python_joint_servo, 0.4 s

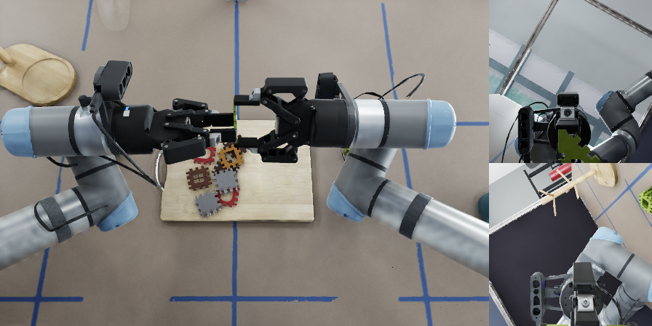R joints 37 -49 62 36 114 146, 454 -11 296, 1 100 1, -50 2 -86, 75. L joints -35 -132 -64 -216 -111 -55, 442 1 304, 2 -100 1, -87 -2 49, 40. Camera 195 -17 815, 35 -1 -94, -1 -100 1
right.servo_j([0.641, -0.860, 1.088, 0.633, 1.985, 2.549])
right.gripper.move(0.075)
left.servo_j([-0.616, -2.298, -1.124, -3.766, -1.939, -0.955])
left.gripper.move(0.040)

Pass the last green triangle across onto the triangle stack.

right.servo_j([0.747, -0.992, 1.310, 0.313, 2.240, 2.408])
right.gripper.move(0.086)
left.servo_j([-0.555, -2.084, -1.371, -3.540, -1.762, -1.061])
left.gripper.move(0.021)
